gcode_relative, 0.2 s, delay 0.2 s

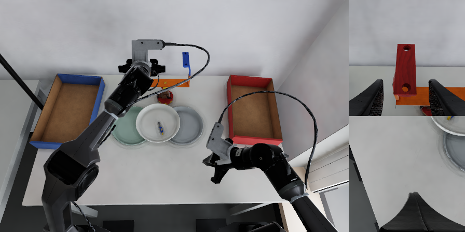R 208 -127 166, 13 51 -85, 91 -40 -10, 0. L 518 89 265, 79 4 -61, 5 -100 -1, 49. Camera -3 1 850, 48 -3 -87, 1 -100 3

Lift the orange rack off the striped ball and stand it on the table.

T2 G91 G1 X4.9 Y-0.1 Z-2.0 A0.0 B0.0 C0.0 S50.0
